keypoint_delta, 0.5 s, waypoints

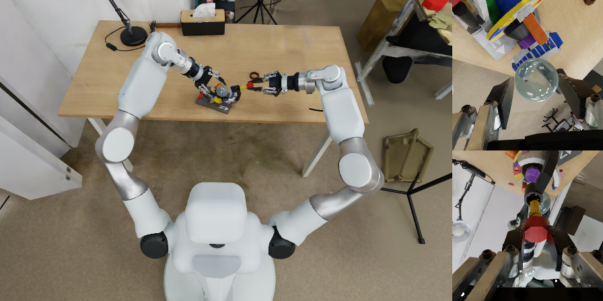R 102 714 679, -93 32 19, -5 40 -91, 25. L -13 757 695, 67 74 7, 55 -55 63, 50. Camera 877, 1 88 48, 100 -1 0

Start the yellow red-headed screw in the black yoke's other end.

R491497501501510489503500511 L517516513492508491506493506
